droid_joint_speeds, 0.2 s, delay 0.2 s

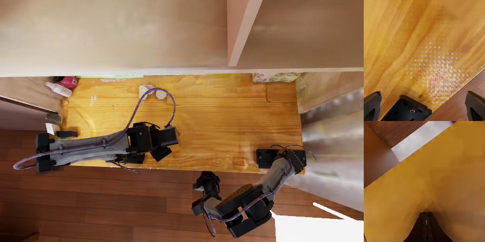R joints 124 144 72 -37 48 -21, -66 -28 80, 74 23 -64, 21 82 53, 0. L joints -77 73 51 -69 0 -24, 42 166 295, 0 1 -100, -80 -59 -1, 79. Camera 6 -8 1037, 18 11 -98, 3 -99 -10

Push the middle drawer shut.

[0.30, 0.21, 0.50, -0.64, -0.13, 0.43, 1.00, 0.00, 0.00, 0.00, 0.00, 0.00, 0.00, 0.12]
